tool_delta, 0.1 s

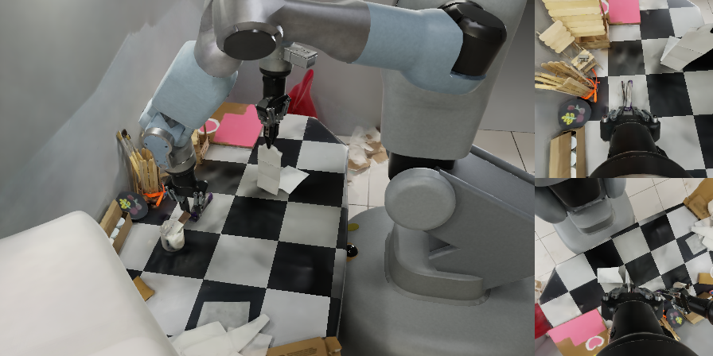R 6 676 1061, -6 99 -8, -59 -10 -80, 8. L -169 800 963, 6 97 25, 97 0 -25, 23. Camera 817, 0 59 81, 100 0 0

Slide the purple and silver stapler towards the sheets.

R501503500500500500493 L500500500500500500493
